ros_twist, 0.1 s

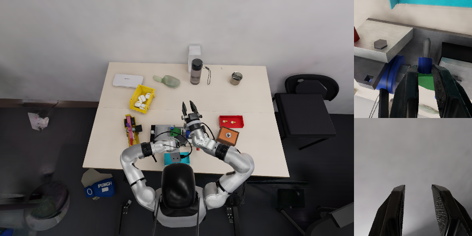R 380 -48 383, 97 23 5, -23 96 13, 29. L 281 -1 105, 30 -21 -93, 0 98 -22, 15. Camera 2 0 1058, 41 0 -91, -4 -100 -2

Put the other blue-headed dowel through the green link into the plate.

right_twist: {linear: {x: 0.000, y: 0.000, z: 0.000}, angular: {x: 0.00, y: 0.00, z: 0.00}}
right_gripper: {position: 0.030}
left_twist: {linear: {x: 0.071, y: 0.048, z: 0.058}, angular: {x: 0.02, y: -0.74, z: -0.13}}
left_gripper: {position: 0.000}
